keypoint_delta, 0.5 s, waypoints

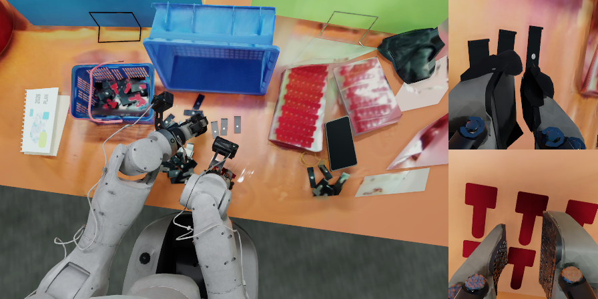R -10 831 62, 13 95 29, 92 0 -39, 20. L -60 760 216, 57 61 55, 69 -72 9, 0. Camera 845, 0 99 17, 100 0 0

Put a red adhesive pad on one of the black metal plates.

R500501501504500498496500501 L500500500
